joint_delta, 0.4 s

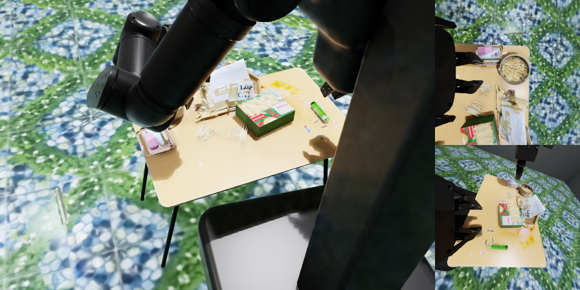R joints -5 -71 61 -127 -96 15 -26, 243 -139 159, 29 50 -81, 17 -87 -47, 41. L joints -12 33 -20 -90 100 71 66, 388 245 117, 17 0 -99, 0 -100 0, 41. Camera -457 447 835, 66 -25 -71, -36 -93 0

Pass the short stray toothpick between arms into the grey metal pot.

done
